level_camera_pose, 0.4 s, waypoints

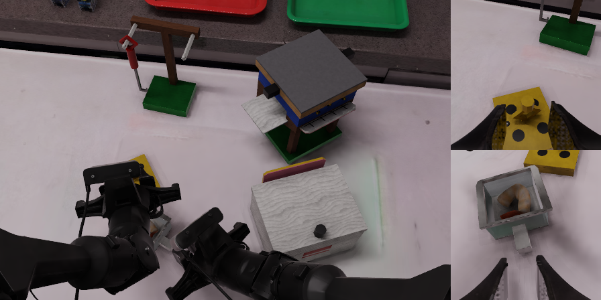R -68 706 232, -63 66 42, 67 18 72, 22. L -161 667 347, -17 50 85, 98 0 20, 34. Camera 752, 0 86 51, 100 0 0
R483676308437566542567518572022 L460667337483550585598500520034

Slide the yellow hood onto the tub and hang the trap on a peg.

R484676308432560543559509580021 L461669336482551584598500520034
